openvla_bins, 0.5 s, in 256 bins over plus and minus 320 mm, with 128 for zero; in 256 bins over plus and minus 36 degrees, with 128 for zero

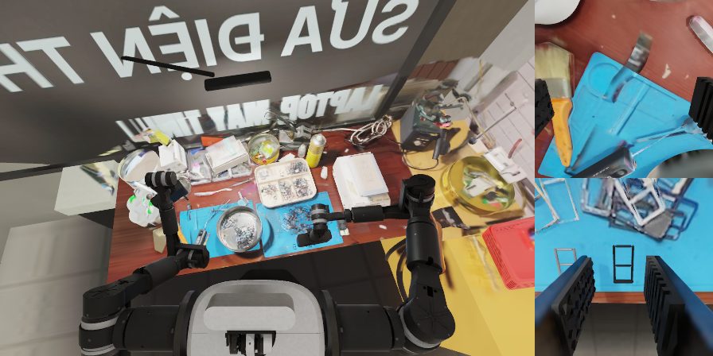R 207 314 1194, 2 43 90, 98 -17 6, 29. L -433 123 1209, 5 42 91, 76 -61 23, 80. Camera 1249, -2 -43 -90

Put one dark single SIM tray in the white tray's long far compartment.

129 130 132 128 128 128 93 128 128 128 128 128 128 255
